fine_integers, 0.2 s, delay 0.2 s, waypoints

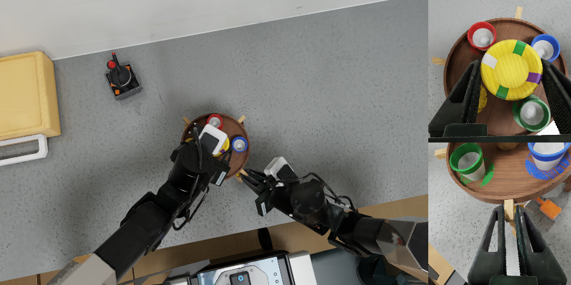R 267 -63 141, 63 61 -48, 56 -79 -26, 9. L 340 -5 188, 57 -51 -65, -67 -74 -1, 54. Camera 199 27 902, 20 -4 -98, -20 -98 0
26686,-6297,14093,-22720,-5404,-11919,942,34019,-454,18826,24341,-9396,11344,5384

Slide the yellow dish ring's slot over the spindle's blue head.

26706,-6277,14080,-22717,-5534,-11785,276,34217,-337,18920,24462,-9226,11530,1326
